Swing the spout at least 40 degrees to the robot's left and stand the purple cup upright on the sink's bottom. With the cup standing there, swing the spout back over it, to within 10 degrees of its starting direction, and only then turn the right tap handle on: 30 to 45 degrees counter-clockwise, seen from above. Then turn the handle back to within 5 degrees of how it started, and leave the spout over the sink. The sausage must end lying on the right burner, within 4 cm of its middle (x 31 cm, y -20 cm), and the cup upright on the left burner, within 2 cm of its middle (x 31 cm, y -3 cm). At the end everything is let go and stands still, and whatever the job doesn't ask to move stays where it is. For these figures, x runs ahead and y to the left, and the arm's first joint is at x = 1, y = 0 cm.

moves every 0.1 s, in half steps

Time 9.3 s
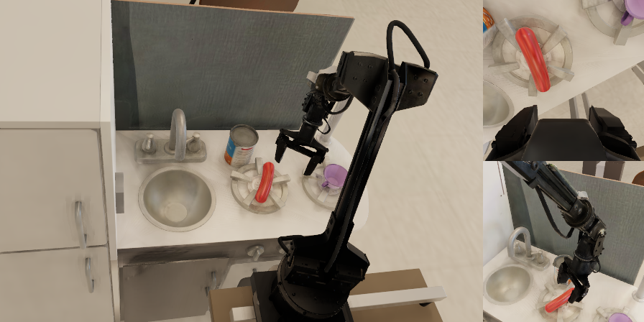C551 R560661375489594468409504542056

R483498505504500498474
R466492514508500496474
R428486527517502495486
R391484534523500493500
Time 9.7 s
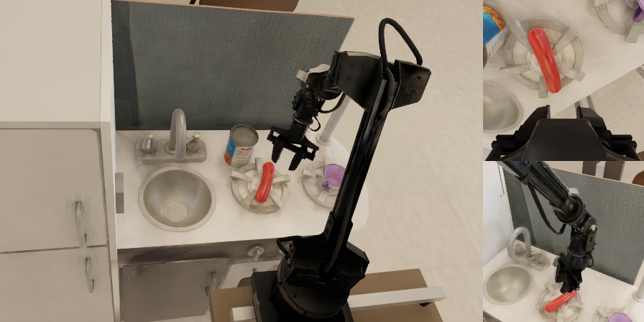C551 R553661377491596473411505545031

R369476539527498491500
R361476538527496491500
R360476535526496493500
R364476530526498493500
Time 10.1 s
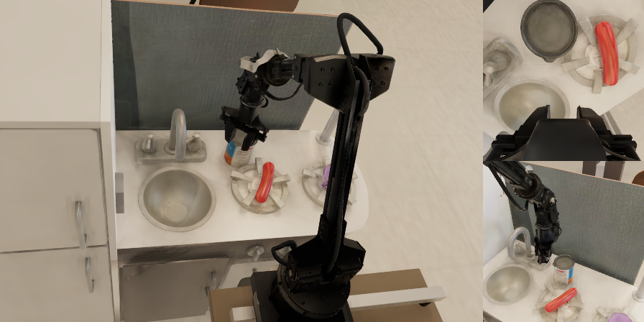C551 R529657384498599489413503550031

R390482517519502495500
R409488505512502497500
R427492498508508499500
R429494493506512499500
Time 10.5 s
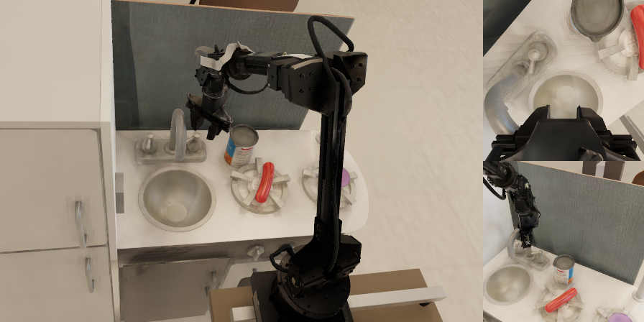C551 R514655385499600497418501557031

R431494491506514499500
R432496489506512499500
R439496487503510500500
R447494489503508500500
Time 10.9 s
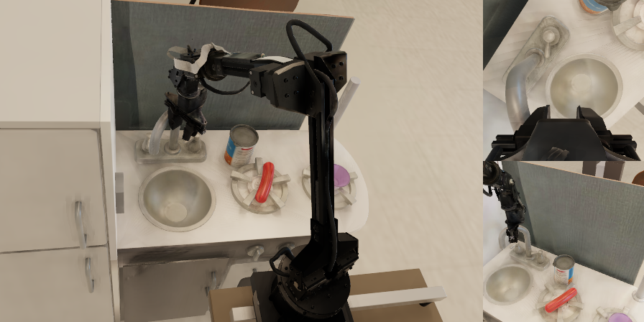C551 R503655383499600498425501566031

R467496494
R481496498
R489494501
R490492503
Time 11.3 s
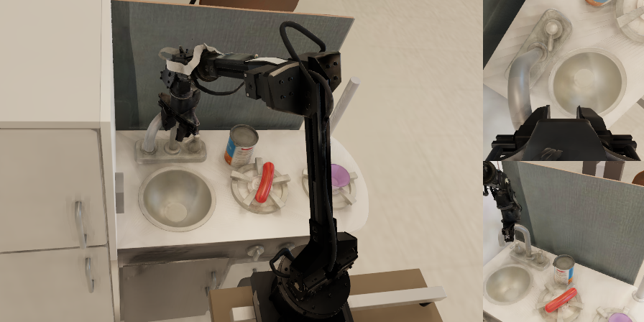C551 R501655383499600498425501566031

R490494503
R490494503
R493496502
R494498501
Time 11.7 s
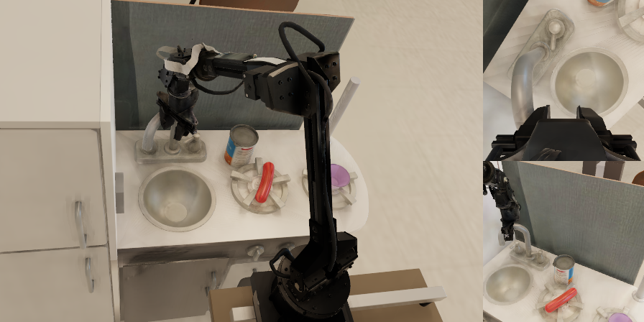C551 R500655383500600499425500566031

hold
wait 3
R519502502497502500500
R536506506494504498500
R581512513489510494500
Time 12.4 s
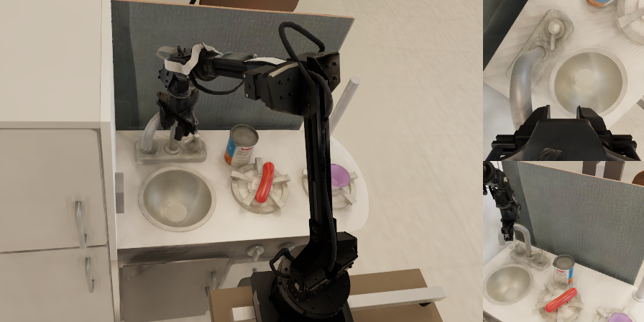C551 R502655383501600498425502566031

R621518522486514492500
R647520527485520490500
R654522528485520490500
R652524524485520490500
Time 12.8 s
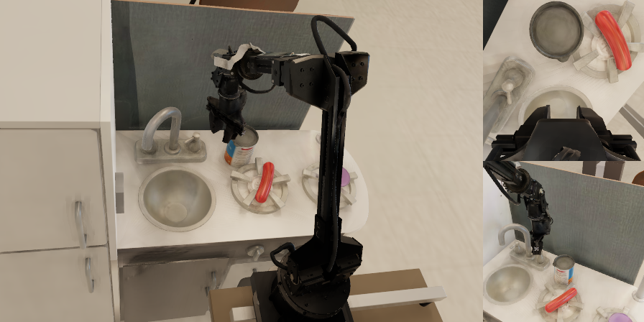C551 R528659388506599488432513572031

R652528521483520489500
R651530522483520489500
R649530524486520489500
R650534520486520489500
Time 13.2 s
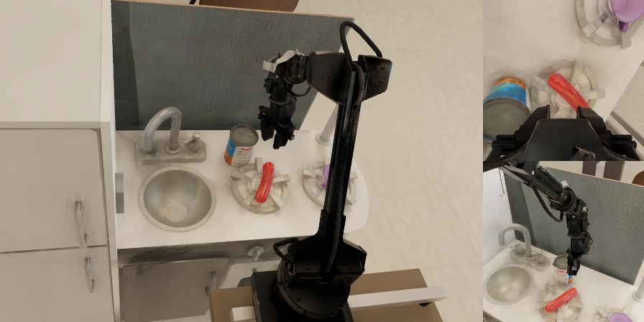C551 R556664392513596476442527577031

R649536518486520489500
R644536517486518489500
R639536511486518489500
R605528506491514493500
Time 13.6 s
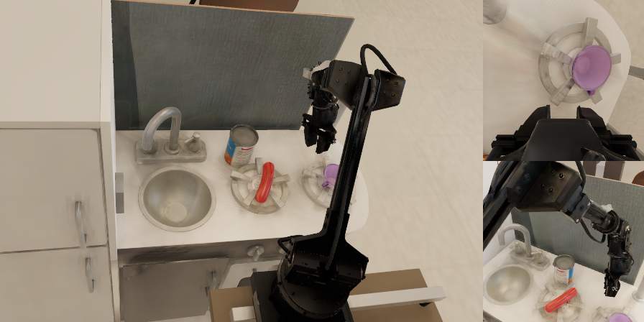C551 R581670397519592467453538579031

R571522500494510498500
R537510499
R515504497
R508502496
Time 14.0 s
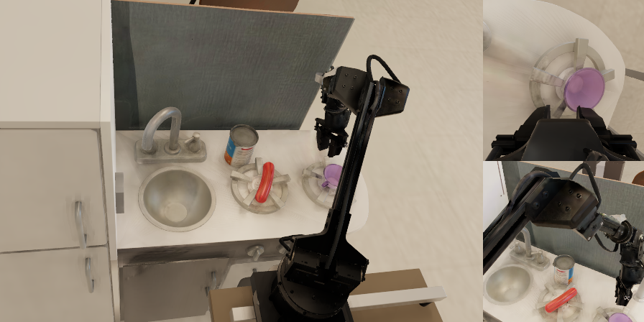C551 R587672397519592465456540580031

R509502495
R508502493
R508502496
R508500496
R505500497
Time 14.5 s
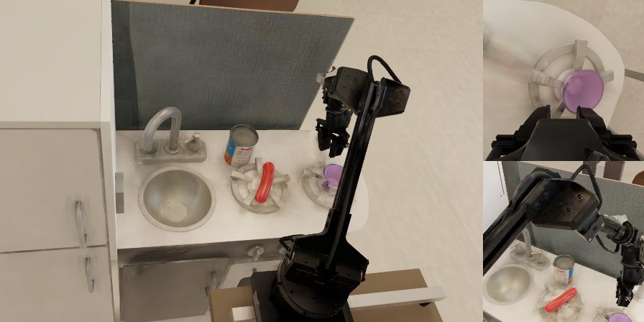C551 R588672397518592465455540580031

hold
hold
hold
R505514491
R510528485
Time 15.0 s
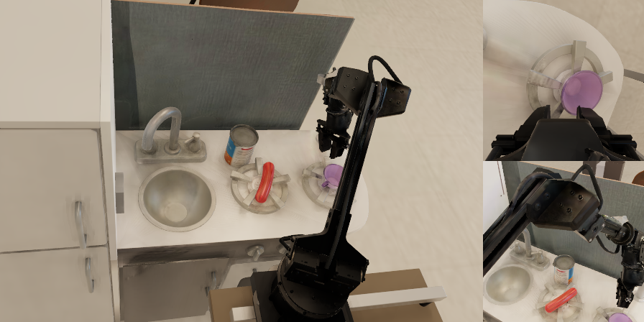C551 R588673396519592465455540580031

R512540479
R513544477
R509536482
R506524487
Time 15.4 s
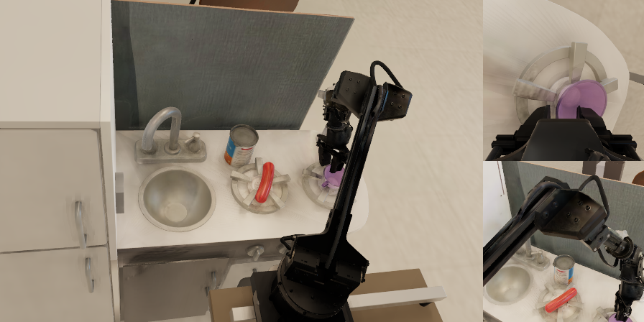C551 R590680392518591464455540580031

R503516492
R501510496
R500506500500500500470
R500504497500500500470
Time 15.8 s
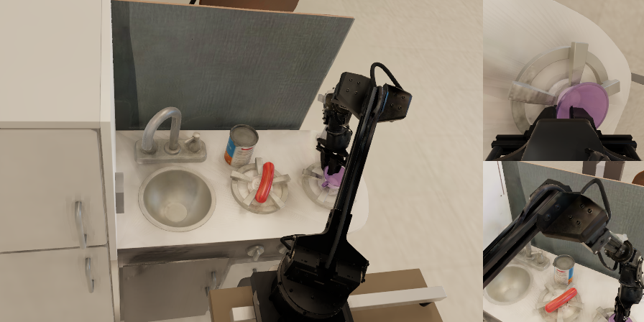C551 R591682391518591464455541579011

R500502500500502500485
hold
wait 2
R498488499
R497474500
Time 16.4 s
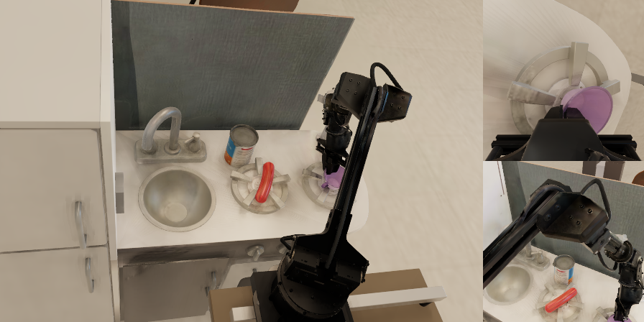C551 R591682391518591463455541579005

R490450497
R482430494
R481436498
R481456498
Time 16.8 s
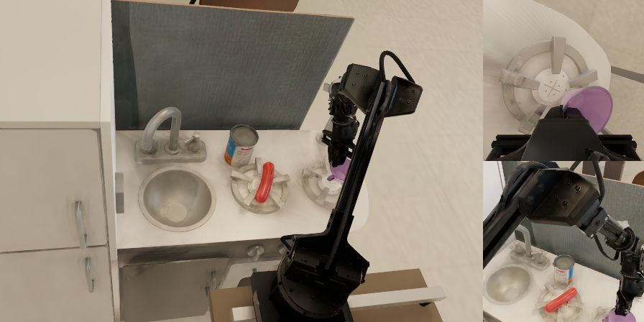C551 R590672389519591463456542579005

R486478499
R488490503
R488494503
R489496501
R488496503
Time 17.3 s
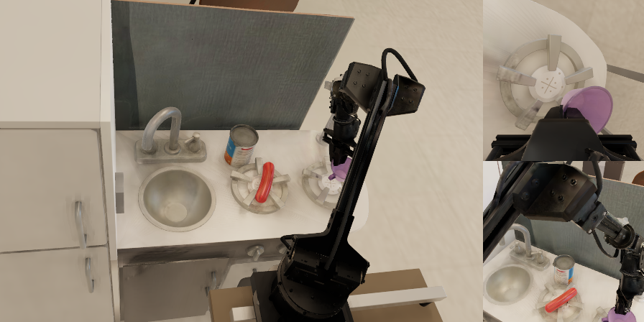C551 R590671389519591463456542579005

R488496503
R490496503
R496496502
hold
